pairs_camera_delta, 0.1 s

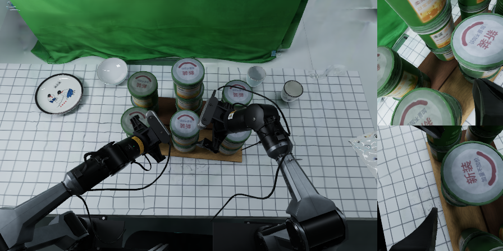R 52 11 780, -54 15 83, 33 -87 37, 97. L -82 20 772, 41 -25 88, 54 84 -1, 0. Camera 938, 2 -38 -93

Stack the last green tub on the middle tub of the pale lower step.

R: position x=+1 y=-3 z=-5 rotation rx=+1.0 ry=+0.1 rz=+0.3 grip=+1 | L: position x=-3 y=-3 z=-5 rotation rx=+0.2 ry=+0.2 rz=-0.9
